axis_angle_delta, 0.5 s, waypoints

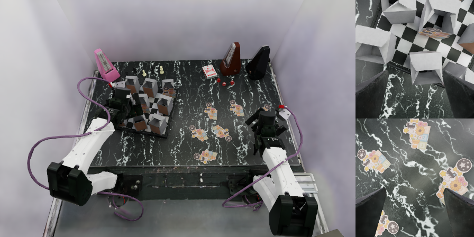R 265 -365 112, 70 -42 -57, -63 -73 -24, 88. L 316 250 170, 69 11 -72, 22 -97 6, 83. Camera -157 -3 956, 48 3 -88, 0 -100 -3

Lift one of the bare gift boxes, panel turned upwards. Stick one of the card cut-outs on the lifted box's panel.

right position: -1.3 -4.0 -2.6; rotation: 0.24 0.29 -0.93 27.8
left position: 0.9 -2.1 -0.9; rotation: -0.61 0.69 0.39 6.1; gripper: 8.1
